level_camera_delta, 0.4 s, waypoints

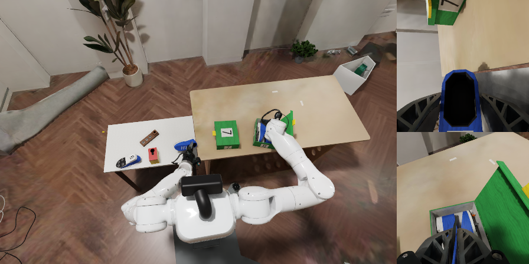R 424 1100 662, 26 74 62, 91 3 -42, 0. L -74 1278 600, 16 36 92, -8 93 -35, 46. Camera 1316, -2 88 48, 100 2 0

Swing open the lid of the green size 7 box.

R449519495508495498500 L501501498500500500460
